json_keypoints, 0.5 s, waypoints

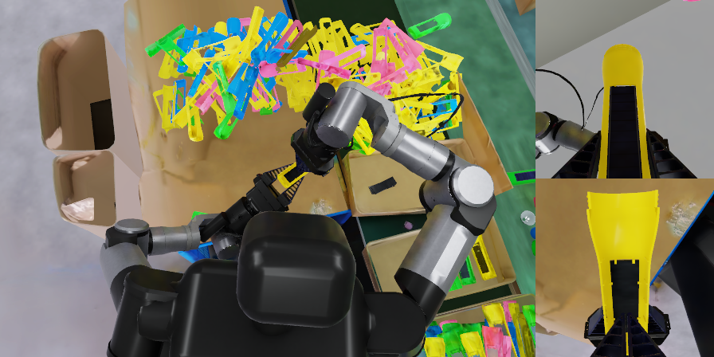R 366 -58 289, 0 17 -99, -73 -67 -12, 4. L 362 -49 266, 58 -70 42, 73 67 12, 41. Camera 12 13 1231, 32 1 -95, 6 -100 1
{"right": {"points": [365.3, -78.5, 406.9, 374.7, -50.0, 290.1, 357.0, -66.2, 287.2]}, "left": {"points": [292.6, 35.0, 215.8, 384.0, -28.7, 269.9, 339.4, -69.7, 262.5]}}

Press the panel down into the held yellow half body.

{"right": {"points": [367.3, -80.1, 410.6, 391.9, -38.2, 296.3, 344.5, -81.1, 288.4]}, "left": {"points": [292.8, 35.0, 215.6, 380.3, -32.2, 269.1, 343.2, -66.2, 263.0]}}
